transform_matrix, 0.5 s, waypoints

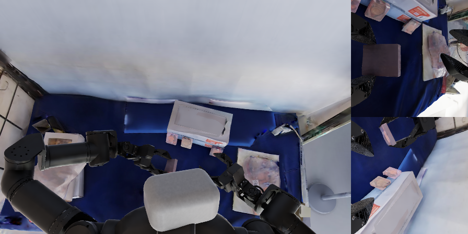R 297 -122 210, 62 58 -53, 68 -73 0, 78. L 278 39 135, -12 -77 -63, -99 16 0, 55. Camera 66 7 1240, 38 1 -93, 5 -100 1
right matrix: 0.389 0.684 0.617 0.297 0.362 -0.730 0.580 -0.122 0.847 -0.002 -0.531 0.210; gripper: 0.078
left matrix: -0.100 -0.988 -0.121 0.278 -0.622 0.157 -0.767 0.039 0.776 -0.001 -0.630 0.135; gripper: 0.055

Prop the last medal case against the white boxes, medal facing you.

right matrix: 0.312 0.797 0.517 0.286 0.406 -0.604 0.685 -0.074 0.859 -0.004 -0.512 0.226
left matrix: -0.141 -0.935 -0.325 0.299 -0.361 0.354 -0.863 0.018 0.922 -0.004 -0.388 0.149; gripper: 0.015
